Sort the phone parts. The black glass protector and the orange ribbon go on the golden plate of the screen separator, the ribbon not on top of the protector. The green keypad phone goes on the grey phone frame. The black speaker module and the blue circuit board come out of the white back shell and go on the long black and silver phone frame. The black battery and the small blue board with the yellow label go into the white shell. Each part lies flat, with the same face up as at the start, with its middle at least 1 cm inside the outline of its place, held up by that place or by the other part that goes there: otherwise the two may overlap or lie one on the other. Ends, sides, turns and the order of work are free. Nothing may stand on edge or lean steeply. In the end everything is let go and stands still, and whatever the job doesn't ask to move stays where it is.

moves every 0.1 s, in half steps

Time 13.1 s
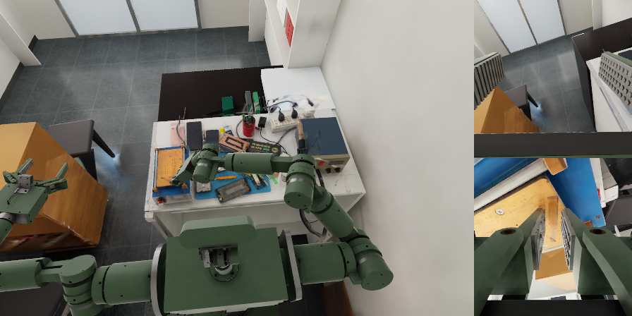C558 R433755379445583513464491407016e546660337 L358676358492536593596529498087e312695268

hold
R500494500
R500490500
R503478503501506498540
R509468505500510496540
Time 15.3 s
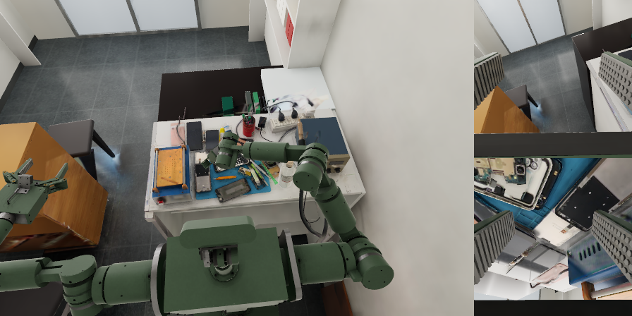C558 R476772413474591531425501434074e558664348 L358676358492536593596529498087e312695268

R616596543495520490500e546532548
R572560519497510492500e528522528
R524522505e509510510
R502504501
hold
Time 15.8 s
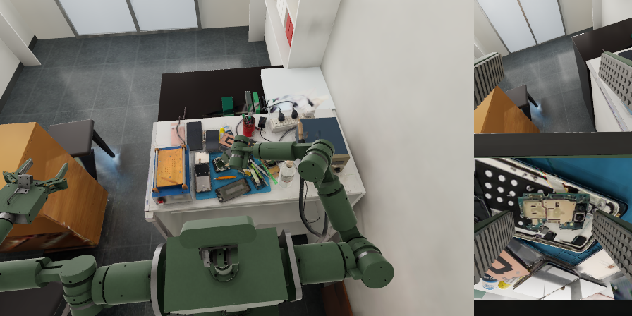C558 R489783418480593531421503439074e564668354 L358676358492536593596529498087e312695268

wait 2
R500502500
R500504500
R502506501499502502500
R502506501
R500504500500502500500
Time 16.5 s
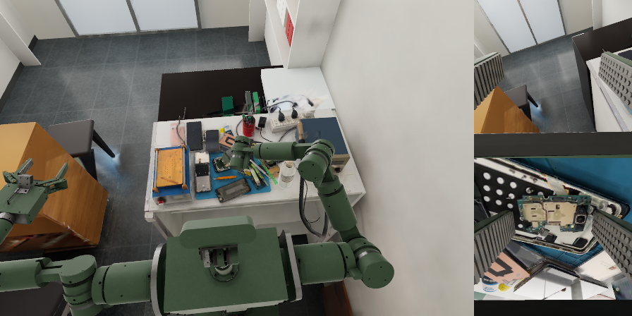C558 R489784418480593531420503440074e564668355 L358676358492536593596529498087e312695268

R500504500
R500504500500502500500
R500506500
R500504500
R500504500
